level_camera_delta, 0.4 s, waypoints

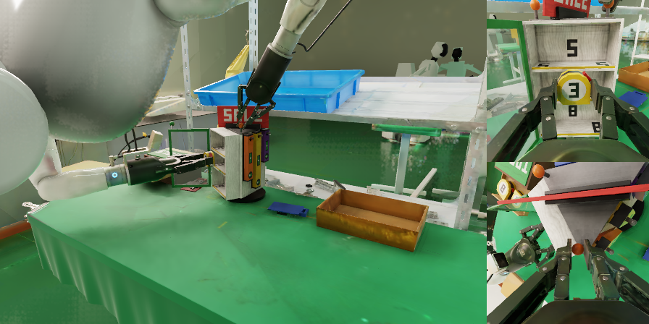R -5 168 974, -42 86 30, 88 46 -8, 16. L -113 280 990, 91 -6 42, 42 1 -91, 43. Camera 422, 0 28 96, 100 0 0

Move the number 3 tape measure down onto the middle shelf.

R500500500500500500499 L505511500500500499487
